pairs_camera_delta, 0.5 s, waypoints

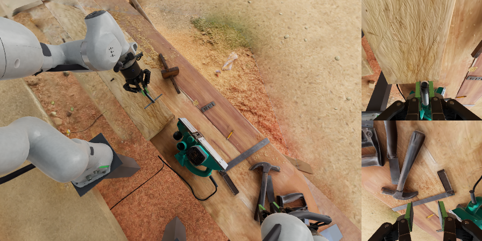R 320 320 626, -1 2 100, -99 15 -1, 45. L -166 -132 785, 25 53 81, 76 -63 18, 13. Camera 878, 0 -29 -96

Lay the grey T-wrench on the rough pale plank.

R: position x=+66 y=+80 z=+43 rotation rx=-1.1 ry=+0.9 rz=+10.0 | L: position x=-82 y=-64 z=+82 rotation rx=-0.7 ry=-0.1 rz=+1.4 grip=-13
